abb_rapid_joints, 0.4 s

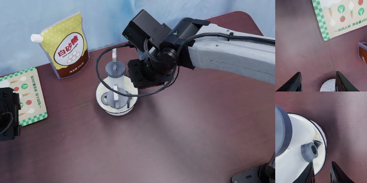R joints 33 103 77 -44 -6 36, 334 -74 106, 23 27 -94, 0 -96 -27, 22. L joints -14 89 76 -63 0 -90, 317 231 163, 24 -7 -97, 94 -23 24, 41. Camera 49 37 710, 39 -14 -91, -34 -94 0
T_ROB_R: MoveAbsJ [32.9,103.4,77.4,-44.3,-5.8,35.9], vmax, fine, tool0;
T_ROB_R: g_MoveTo 22.1;
T_ROB_L: MoveAbsJ [-14.0,89.1,76.2,-63.0,0.2,-90.1], vmax, fine, tool0;
T_ROB_L: g_MoveTo 40.5;

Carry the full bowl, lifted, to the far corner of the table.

T_ROB_R: MoveAbsJ [33.0,103.1,76.0,-40.8,-3.8,33.2], vmax, fine, tool0;
T_ROB_R: g_MoveTo 23.0;
T_ROB_L: g_MoveTo 39.8;
